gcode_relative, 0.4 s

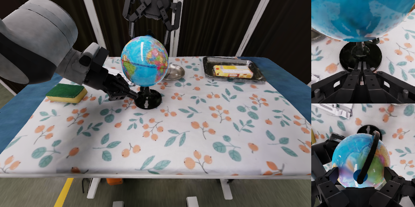R 467 26 208, -39 18 -90, -5 -98 -18, 85. L 432 91 31, 6 -78 -62, -100 -7 0, 1. Camera 96 -2 335, 69 2 -72, 2 -100 0

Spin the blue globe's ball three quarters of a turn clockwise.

T1 G91 G1 X-0.1 Y0.1 Z0.4 A-14.3 B2.3 C-32.7 S84.9
T2 G91 G1 X0.4 Y-0.2 Z-0.1 A0.2 B0.0 C0.0 S0.0
